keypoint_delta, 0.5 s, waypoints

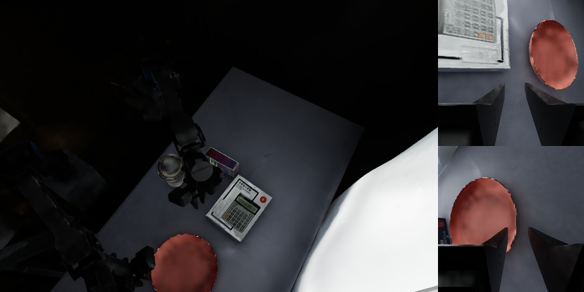R -211 888 49, 53 83 -18, -80 42 -44, 28. L -62 869 265, 9 82 -57, -59 -42 -69, 28. Camera 944, 0 88 47, 100 0 0

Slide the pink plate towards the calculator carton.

R502503498496502499503499503 L486517493496499499502502504
